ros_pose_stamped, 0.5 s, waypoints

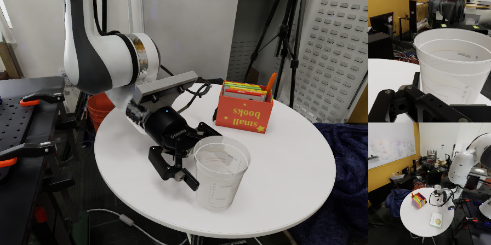R 481 -247 61, 39 -90 -21, -91 -41 2, 88. Camera 326 -488 352, 30 78 -55, 94 -33 4
pose: {position: {x: 0.4813, y: -0.2473, z: 0.0606}, orientation: {x: 0.656, y: -0.417, z: 0.523, w: 0.351}}
gripper: {position: 0.0878}

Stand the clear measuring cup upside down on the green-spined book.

pose: {position: {x: 0.4906, y: -0.2542, z: 0.0478}, orientation: {x: 0.660, y: -0.419, z: 0.526, w: 0.336}}
gripper: {position: 0.0448}
